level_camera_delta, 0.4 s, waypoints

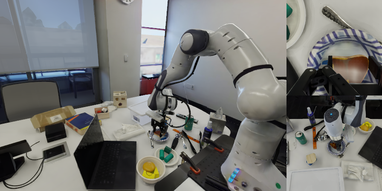R 125 625 851, -11 99 -12, -66 2 75, 64. Camera 673, 1 36 93, 100 -3 0

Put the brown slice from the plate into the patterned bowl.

R498512503503502499460
